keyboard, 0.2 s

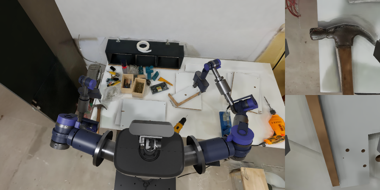R 477 1220 742, 4 100 -2, -33 3 94, 90. L -404 1204 628, 0 100 1, 99 0 -11, 90. Camera 1314, 0 87 49, 100 0 0

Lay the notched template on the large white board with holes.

R> d18 f3 w11 k1 q6 j1
